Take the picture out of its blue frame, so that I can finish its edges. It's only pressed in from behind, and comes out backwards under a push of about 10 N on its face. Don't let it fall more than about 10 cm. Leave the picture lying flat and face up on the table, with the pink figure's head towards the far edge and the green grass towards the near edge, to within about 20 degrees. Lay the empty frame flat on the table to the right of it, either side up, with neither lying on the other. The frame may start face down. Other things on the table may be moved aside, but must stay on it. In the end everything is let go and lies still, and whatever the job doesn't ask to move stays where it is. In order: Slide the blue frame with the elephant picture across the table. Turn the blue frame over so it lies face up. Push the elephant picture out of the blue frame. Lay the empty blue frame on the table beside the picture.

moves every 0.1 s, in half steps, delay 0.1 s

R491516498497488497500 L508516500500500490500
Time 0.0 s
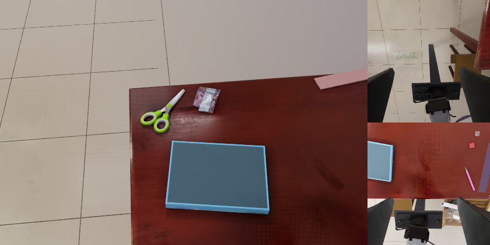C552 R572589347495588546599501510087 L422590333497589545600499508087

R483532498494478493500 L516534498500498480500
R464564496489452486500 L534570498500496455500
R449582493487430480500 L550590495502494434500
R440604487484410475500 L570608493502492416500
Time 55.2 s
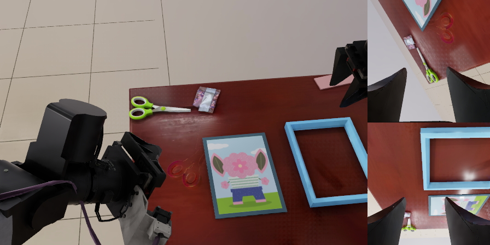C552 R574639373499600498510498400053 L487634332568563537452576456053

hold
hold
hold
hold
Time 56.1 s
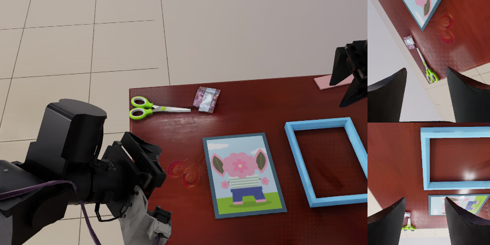C552 R574639373499600498510498400053 L487634332568563537452576456053

done
